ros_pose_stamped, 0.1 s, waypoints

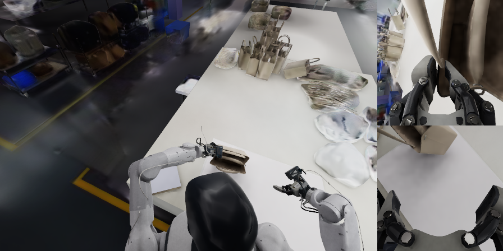R 255 -440 366, 74 30 -60, 40 -91 4, 126. L 521 -169 287, 28 -88 -37, -67 10 -73, 10. Camera -87 78 1230, 66 -4 -75, -7 -100 0
right_pose: {position: {x: 0.2545, y: -0.4402, z: 0.3656}, orientation: {x: -0.872, y: -0.194, z: -0.443, w: 0.075}}
right_gripper: {position: 0.1262}
left_pose: {position: {x: 0.5214, y: -0.1690, z: 0.2874}, orientation: {x: 0.385, y: -0.734, z: 0.551, w: 0.098}}
left_gripper: {position: 0.0103}

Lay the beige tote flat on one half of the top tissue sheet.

left_pose: {position: {x: 0.5232, y: -0.1927, z: 0.2870}, orientation: {x: 0.364, y: -0.738, z: 0.561, w: 0.091}}
left_gripper: {position: 0.0000}
